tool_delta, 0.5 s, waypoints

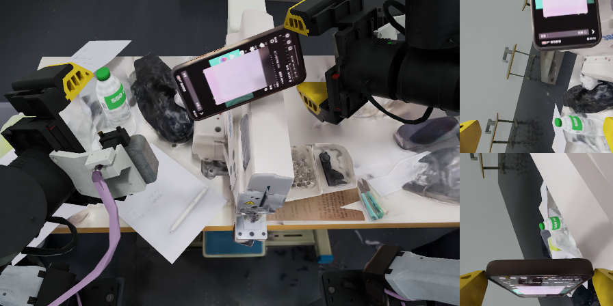R 96 282 317, -59 47 66, 31 88 -34, 82. L -136 289 222, 35 22 91, 29 90 -32, 94. Camera 706, 2 85 52, 100 -2 0

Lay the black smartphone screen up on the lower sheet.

R469467507509496504486 L501486500497500508501
